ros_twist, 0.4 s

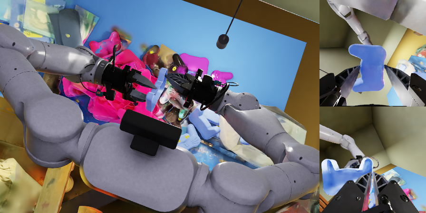R 280 38 372, 8 99 11, 89 -2 -45, 2. L 218 59 381, -3 -99 12, -43 -9 -90, 60. Camera -10 -45 1699, 15 5 -99, 35 -94 0

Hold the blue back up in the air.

right_twist: {linear: {x: 0.000, y: 0.000, z: -0.001}, angular: {x: 0.00, y: 0.00, z: 0.00}}
right_gripper: {position: 0.000}
left_twist: {linear: {x: 0.001, y: 0.001, z: -0.001}, angular: {x: 0.00, y: 0.00, z: -0.01}}
left_gripper: {position: 0.016}
